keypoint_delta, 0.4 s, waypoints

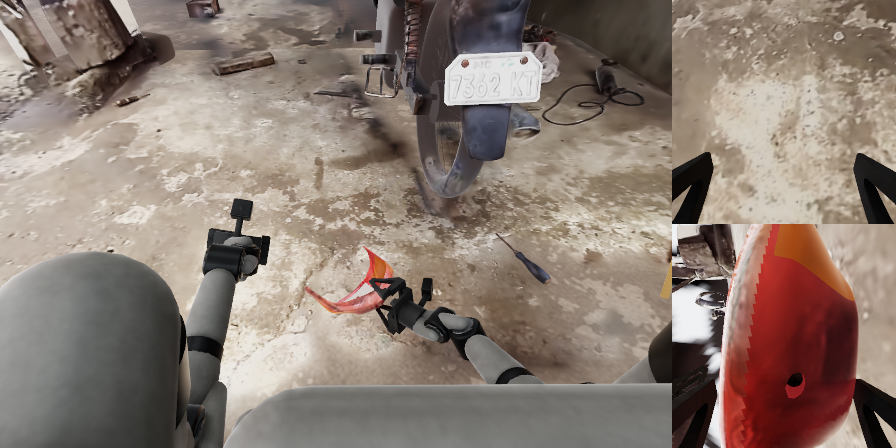R 100 723 451, -67 29 69, 20 96 -21, 88. L -231 618 532, -14 65 75, 98 21 -1, 89. Base. Camera 799, 0 72 70, 100 0 0

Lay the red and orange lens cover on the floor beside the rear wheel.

R520496482498498500500506497 L500500500500500500500500500 B500500500
